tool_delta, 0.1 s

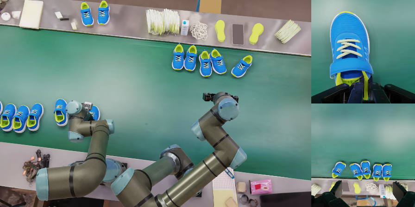R 289 1277 473, 8 86 50, -99 3 11, 88. L -362 1680 437, 13 99 -2, 97 -13 -20, 8. Camera 1714, 0 95 32, 100 0 0

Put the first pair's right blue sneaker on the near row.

L499500504499500500516
